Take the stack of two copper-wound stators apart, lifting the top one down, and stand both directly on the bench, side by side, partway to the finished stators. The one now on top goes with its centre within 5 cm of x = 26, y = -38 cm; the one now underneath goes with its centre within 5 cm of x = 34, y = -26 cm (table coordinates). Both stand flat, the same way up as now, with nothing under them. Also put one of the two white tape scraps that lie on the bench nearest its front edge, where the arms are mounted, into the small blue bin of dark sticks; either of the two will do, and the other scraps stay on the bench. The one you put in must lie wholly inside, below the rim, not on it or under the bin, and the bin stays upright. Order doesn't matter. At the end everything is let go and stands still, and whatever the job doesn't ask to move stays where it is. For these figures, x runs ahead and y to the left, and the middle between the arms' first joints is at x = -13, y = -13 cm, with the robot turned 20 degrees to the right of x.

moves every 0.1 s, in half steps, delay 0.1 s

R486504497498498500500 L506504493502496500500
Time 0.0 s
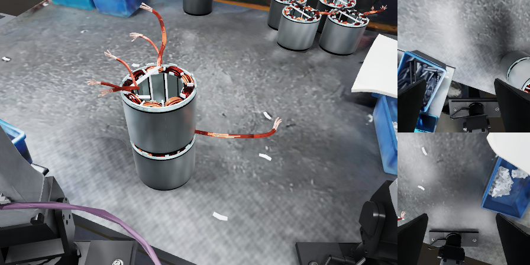C545 R575537361498589546600502502087 L440538361500587549600500500087

R473506492498494500500 L511508486504492499500
R446512485496488501491 L520510471509484498492
R431514480494486501491 L527504459516478499492
R425508477496488501495 L528502455518474500495
R426506473498488502493 L526504454517470497492
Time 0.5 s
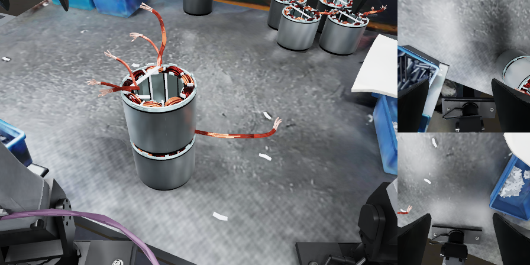C545 R564541359492592540599503513079 L445543355498586551600499506080

R426508471498490502493 L525508456515468497493
R422508470498490502495 L525512458515468497500
R449502479 L514506472515472499500
R449502481500496502492 L512504472515470499492
R441504480500492502493 L517508469515470497492
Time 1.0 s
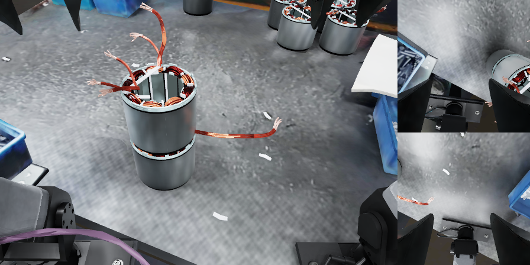C545 R549544354488593534597504523069 L450546347492583555598497519070

R425510477498488502500 L522512462517468497500
R448506485500494502500 L511504476517472497500
R447508489498494502493 L509504477517468497494
R437514487496492501493 L512508472517466497494
R429518488493490503500 L515510468517466497500
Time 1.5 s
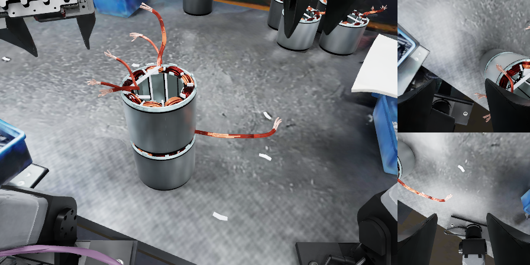C545 R535546350484594529594505533059 L457550339487580559596494529060

R425520487493490503495 L512510464519462498494
R424520484493490503495 L511512466521458498494
R441514488496492501500 L504504480519462496500
R443512490496492501500 L503500486524458493500
R435510491495492503500 L508504481524460495500
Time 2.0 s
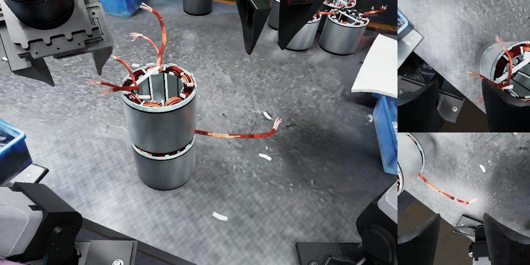C545 R522551346482596522591507541055 L461553330479577560591493541055

R430508492497490504500 L518506483530462484500
R434502495499492506500 L524502501539460469500
R431500500500490508500 L529496520529466477500
R426498503500490508500 L527490528518474489500
R430500504498490508500 L526490532507484504500
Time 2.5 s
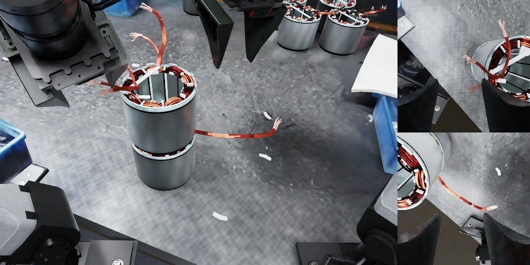C545 R509555344482597517587508549055 L466556327475573564583482553055

R442498504498492508500 L525486528505492505500
R452494506498494508500 L519478526508496502500
R455490509498494508500 L513474525511498498500
R460492508498494508500 L511474525511498496500
R467494503498494508500 L511474525511498496500
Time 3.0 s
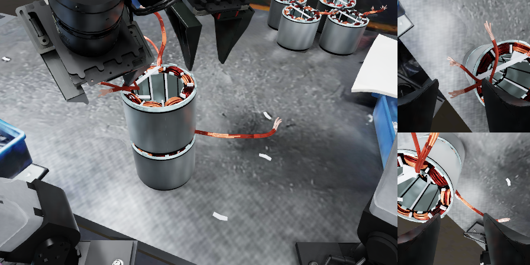C545 R501557345480597514585510552055 L470557330470573561582488555055

R471492502499494506500 L509474524509498498500
R471490502499494506500 L507476526508500500500
R473492505499494506500 L507478524508500500500
R473494503497494505500 L505478524508500500500
R480492500499494506500 L504478519508500500500
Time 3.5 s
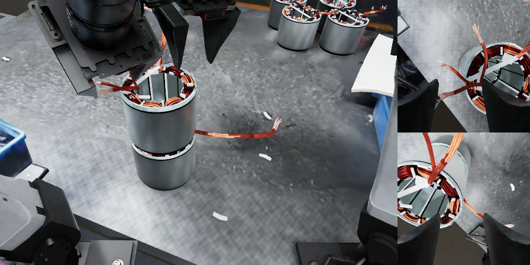C545 R497557346479597512584511554055 L472557332469573561582489556055

R484490499499494506500 L503476517509500498500
R488490498501496504500 L501478515509500498500
R488490498501496504500 L501478515509498498500
R490490498501496504500 L501478515509498498500
R490490500 L501478515509498498500
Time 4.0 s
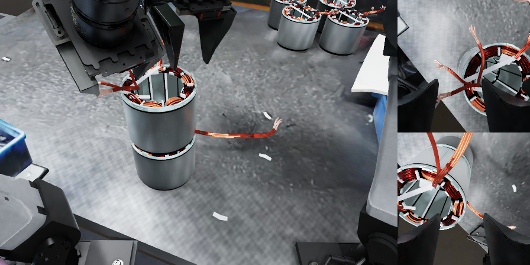C545 R496557346479597511583512554055 L473557332469573561583489555055

R492490500 L499478514509498498500
R492490500 L499480514509498498500
R492490500 L499480514509498498500
R492490500 L499480514509498498500
R492490500 L499480514509498498500
R492492500 L499480514509498498500
R494496499 L500482510508500500500
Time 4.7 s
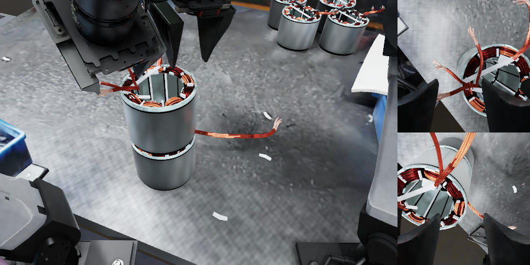C545 R495556346477597512583513555055 L473556333469572562582488556055

R496500497 L498488508
L499494504
L500496502
hold
hold
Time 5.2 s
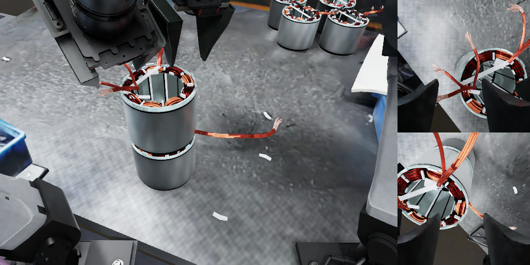C545 R495556346477597512582513555055 L473554334468571563582487556055

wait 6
R505524495494500491500 L502524498495502503500
R511548488489498483500 L505550495492502511500
R513562486486498477500 L504570493489502516500
R513566488487498475500 L504578491486502518500
R510554492490500478500 L504568493489500514500
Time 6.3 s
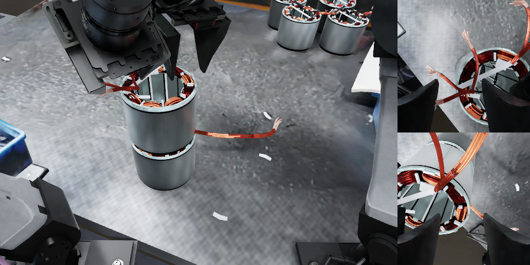C545 R495563344484599505582511556055 L474561335466571562583492555055

R511546494494500480500 L500558492492500511500
R509532496497500485500 L499546494494498507500
R507524495497500487500 L497538493495498505500
R505516495498502491460 L497528493495498505460
R503510495499502496460 L500524492495498503460
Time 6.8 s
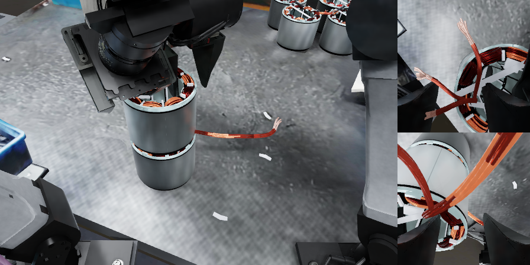C545 R495569343491600502582506557037 L475567335464571561583494555037

R506506499501502496463 L496520491495500505464
R513506505499508496475 L489520483493500507475
R511506504499508496475 L489520483493500507475
R511506504499508496475 L489522483493500507475
R519500516507510493490 L485516485492500509490
R529492530515512489490 L482510488494500511490
R531476537518512493490 L479496492498500510490
R532460545525514497490 L476484497502498509490
R529446547528514502490 L477472501507498506490
R527434548529514506490 L480462506511500504490
R525428548531514508490 L480456508515500505490
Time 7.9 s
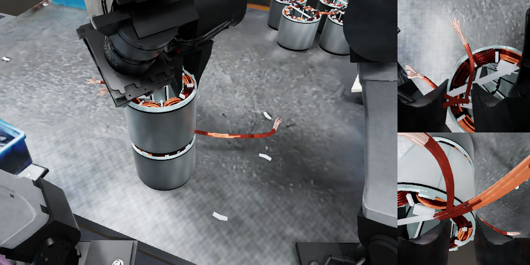C545 R495569342493600503580504559026 L476567336465570562583493555026

R525424548531514510490 L479452512518500504490
R525418548532516513490 L479446514520498504490
R525412548532516515490 L478440516522498504490
R523406548534516515490 L478434518524498503490
R525402548534514515490 L476428518526498503490
R525398548534514515490 L476426518526498503490
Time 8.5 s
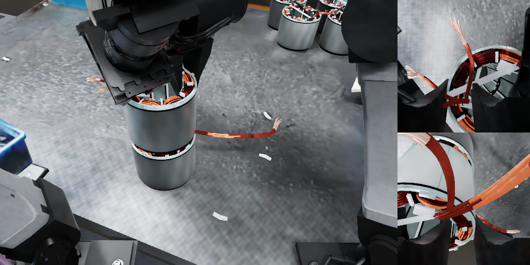C545 R495567342493600503580504559025 L476565336465570562583494555026

R525396546533514517490 L476424520526498503490
R527400546533514517490 L474426519526498503490
R528402544532514515490 L476428518524498503490
R528408544532514515490 L476436518524498501490
R528414544532514515490 L476442516524498503490
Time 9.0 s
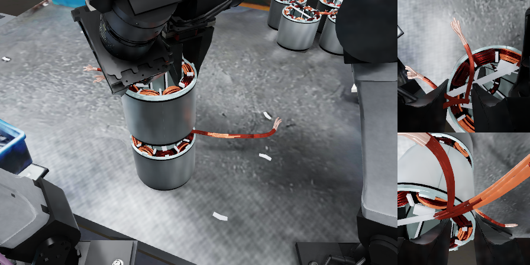C545 R495563343493600504581503559025 L476561336465570563584493554026

R526420544531514517490 L474446515524496503490
R526420544531514517490 L474446515524496503490
R526420542529514516490 L474446515524496503490
R528420542530514514490 L474446515524498503490
R526420542529514516490 L474446515524496503490
R526420544531514517490 L474446515524496503490
R528422542529514516490 L476446520524496503490
R532422541530514514490 L477444522526496503490
R539424541528516514490 L482440529528498504490
R545426540526516513490 L484436538532498504490
R555428540524516513490 L488428549535498507490
R564430538522518513490 L490422559537498508490
R576426540522520513490 L497420565537500508490
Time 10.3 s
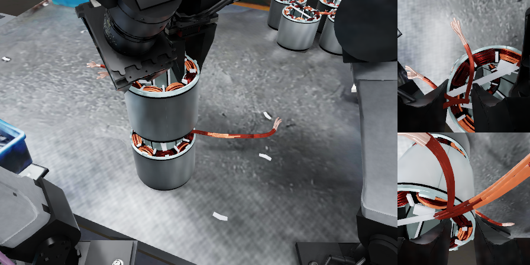C545 R497563345493600504581503559025 L478562339465570562584493554026

R583422542524522513490 L502414568539500508490
R585416542526522513490 L504406570541500508490
R586414540528524514490 L502404572542500506490
R586414540528524514490 L500404571542500506490
R584414538528522512490 L498404569542498506490
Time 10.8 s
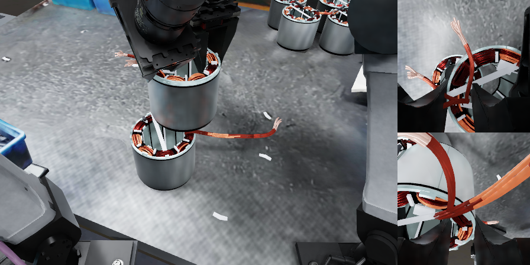C545 R506563351494600504585503553025 L486561346469570565587493549026

R585412536528522512490 L498402569540496506490
R587412534528522512490 L499400567538496504490
R587418532529522510490 L501406567536496503490
R590424531529522508490 L501410566535496501490
R585432525529520506490 L495418562535496501490
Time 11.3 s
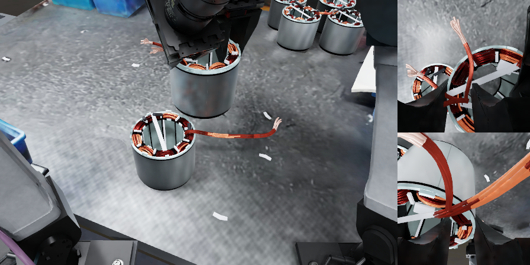C545 R514562357492600504588505547026 L495561354472567568590494544026

R581438525530520504490 L492422562533494501490
R573442521532518504490 L484426560535492501490
R567446522532516504490 L478428559536490503490
R561448523534514503490 L470432555536488501490
R557450520532510502490 L467436550538486502490
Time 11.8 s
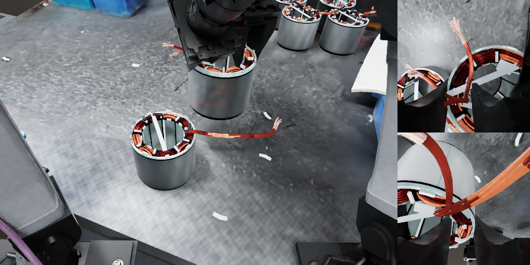C545 R521567361493600505591505541025 L501566358476569568593495537025

R552452515530508502490 L463442543538484502490
R548454514528508502490 L459446541538482502490
R544456513526508501490 L455448540538480504490
R544454513528508502490 L455450540538480504490
R544454515528508502490 L455450540538480506490
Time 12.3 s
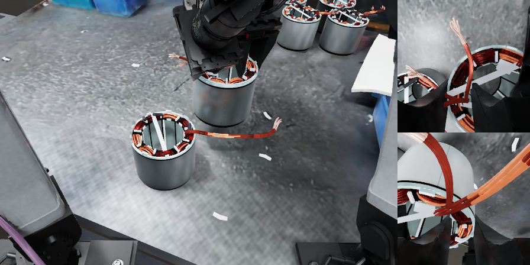C545 R522574362493600505592504540025 L502573359477570568593495536025

R543452517528508502490 L453452539538480506490
R543452519528508504490 L455452540538480506490
R543452521530508504490 L457454542538482506490
R543454521530508504490 L457454542538482506490
R542454523528508504490 L457456542538482506490
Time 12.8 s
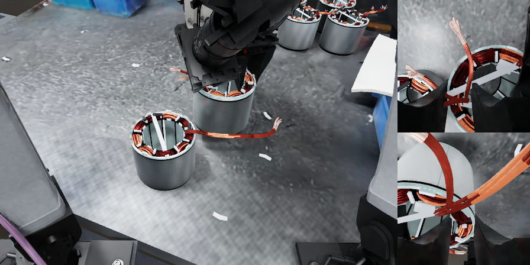C545 R522581362494600505592504540025 L503580360477570568593495536025

R542452523528508504490 L457454542538480506490
R542452525528508504490 L459454543538480506490
R541456527528508504490 L459456543537480508490
R540456526528508502490 L459458543537480508490
R540446526528508502490 L457446540538480506490
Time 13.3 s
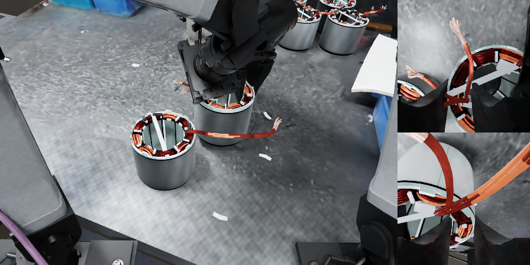C545 R523588363493600506592504539025 L503587360478570568593495535025

R540444526526508501490 L457446540537480508490
R539444528526508501490 L457446542537480508490
R539448528526508501490 L457448542535480507490
R537442528524508501490 L455442542535480507490
R538440526524508501490 L455442540535480507490
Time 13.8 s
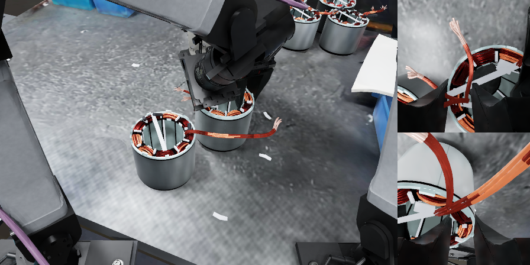C545 R524591363493600506592504539025 L504590360478570568594495535025

R537442528524508501490 L453446539535480509490
R536448526522508500490 L454450537533480509490
R536444526522506500490 L452446537533480511490
R536444526522508500490 L452446537533480511490
R535444528522506500490 L452448537533480511490
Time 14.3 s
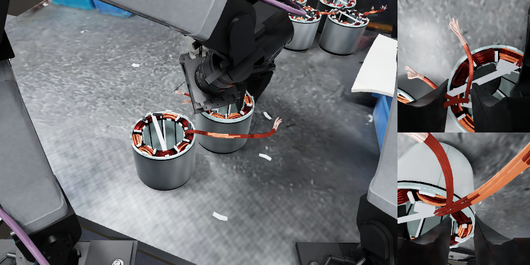C545 R524593363494600506592503539025 L504591360479570568594494535025

R535444528522508500490 L452446537533480511490
R535442528522508500490 L452444537533480511490
R536442526522506500490 L452444537533480511490
R536442526522506500490 L452444537533480511490
R535442528522508500490 L452444537533480511490
R536442526522508500490 L452444537533480511490
R535442528522508500490 L452444537533480511490
R536442526522508500490 L452444537533480511490
R538458524517506495490 L454460527524484513490
R542472523514506491490 L454476517515488515490
R545484521511504486490 L455488511509492516490
R547496520508504483490 L456502503503494517490
R554500517506518483514 L452510496496506518514
R560506514503530484510 L445518489490516518510
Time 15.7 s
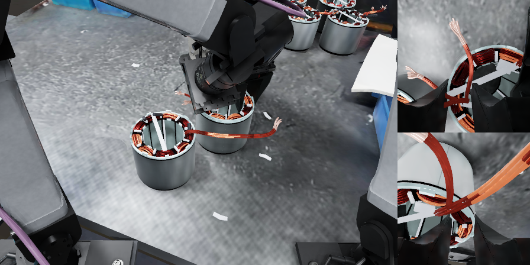C545 R524593363494600507592503538026 L504592361479570568594494534026

R568504528506532483511 L449514498492516517511
R564502536509528484500 L462508508495510513500
R571500551512526480500 L465506521497504514500
R579498563515526477500 L470502535500500508500
R585498585515528475500 L474504556500500508500
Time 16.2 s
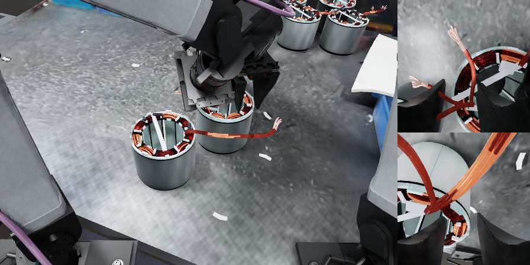C545 R525593364493600504595506531038 L503592363485571569597496524037

R592500600516530473500 L477504575502502511500
R597500614518532473500 L478504589502504513500
R600500618518532473500 L477506591499506514500
R597500595516528473500 L474510568497504514500
R604500593516528473500 L478512567497504514500
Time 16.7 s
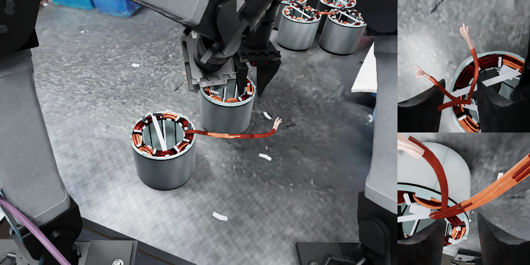C545 R528593377493600504597506521039 L506591378491570571598494519038

R611500594514528472500 L481512572497504516500
R611500588516528473500 L479512565497502514500
R620502590516528471500 L486512569500502512500
R629502590514530470500 L493512574498504512500
R621504576514526470500 L486514558498500512500
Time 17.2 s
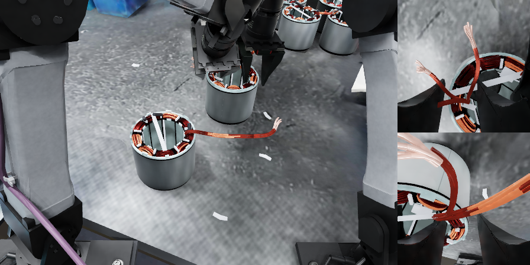C545 R532593386492600504599507514039 L511591390494570571599496511038

R615506564515524468500 L477514540498498510500
R624506560511524467500 L485518542498500510500
R641506570509528467500 L498516561498502510500
R637506567511526467500 L495516554498500508500
R646508565511526467500 L497518553496500507500
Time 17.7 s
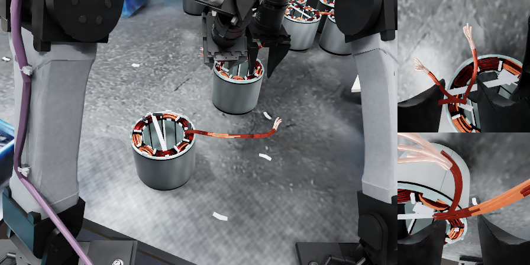C545 R538592394491599506599509507039 L516591399498570572600497506038

R650510557507526467500 L501518553496500507500
R641510549507524467500 L493516544496498507500
R636510542509522467500 L487518534499498506500
R632510535507520465500 L480516527496496507500
R595508524506516473500 L483518513495500503504
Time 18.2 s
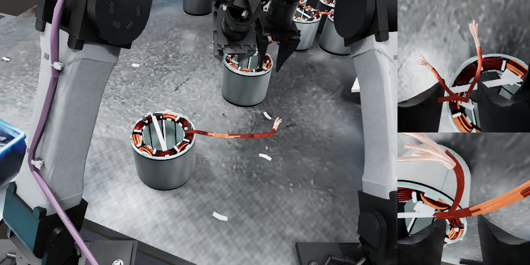C545 R542592399490599507599510503039 L521591405500570571600498502038

R564508515504514478500 L487522502495502497500
R553506511504514480500 L489522496495504497500
R525506505502512488506 L493526484493506493500
R498504498501510494506 L497524475492508490500
R500490498505510497500 L495504474490508490500
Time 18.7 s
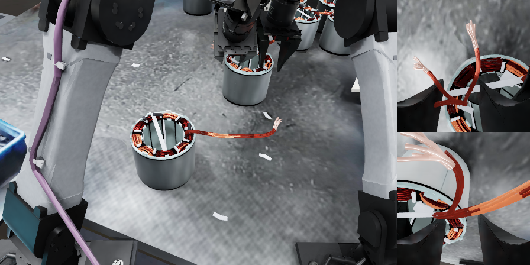C545 R543592399492599507600508502044 L521594405503571571600496500042

R502476500506510499500 L496472481492506488500
R508440500516510503500 L491426482497504487500
R512402500523508507500 L488394481497504485500
R517396497525508507500 L481400461499504485500
R517408495523506507500 L479420445499506485500
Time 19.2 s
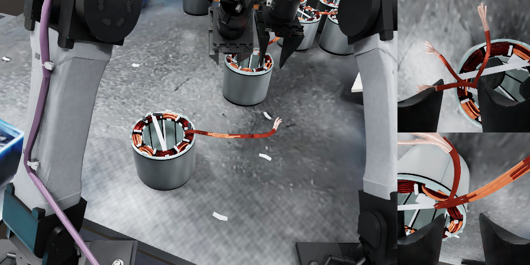C545 R543585399490599514600510501044 L519585401506573568600494498042

R522434490517506506500 L472452429496506491500
R527462487511506504500 L465490411489506496500
R527474487510504502500 L464512405484508499500
R525472487512502502500 L467518401484508501500
R525468487514502503500 L471512402486508499505
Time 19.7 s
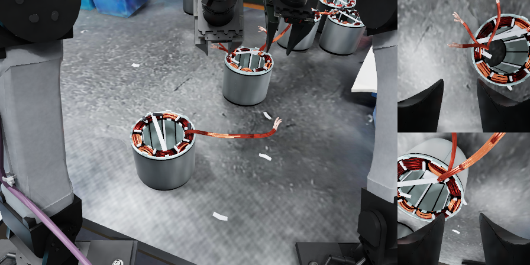C545 R545580397488597519599512500044 L510578388507574567600493497042

R525464487514502503500 L473508401488508500505
R527464487512502502500 L476508399488508500500
R527468487512500502505 L474510399486508499500
R527472487512500502505 L469514400486506499500
R526470485512500502500 L471514400486506497500
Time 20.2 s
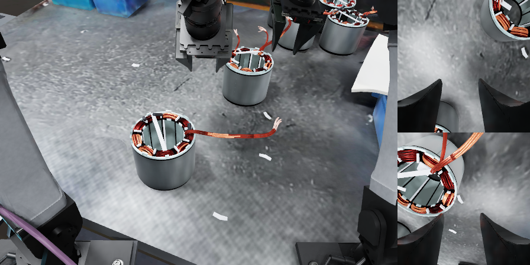C545 R548578396487596524599513502048 L503577371508577563600496493046

R525470487514502503500 L471516400486504497500
R525468487514502503500 L471516400486504497500
R526470485512502502500 L471518402486504499500
R526470485512500502500 L471518404486504499500
R525472487512500502500 L469518404488502500500
